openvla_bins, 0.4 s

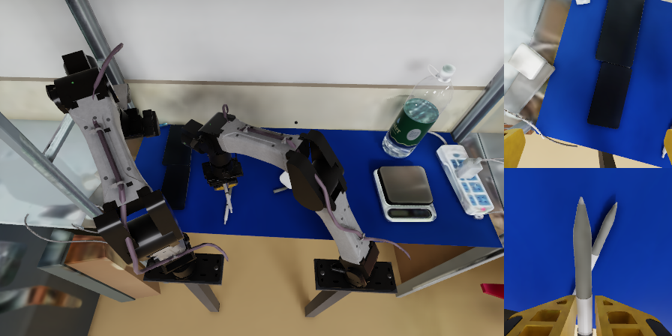R -79 49 855, 1 54 84, 97 -22 13, 11. L -296 -82 708, -8 16 98, 98 -18 11, 94. Camera 828, -1 -54 -84

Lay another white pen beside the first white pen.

123 140 145 127 141 148 13 128 128 128 128 128 128 255
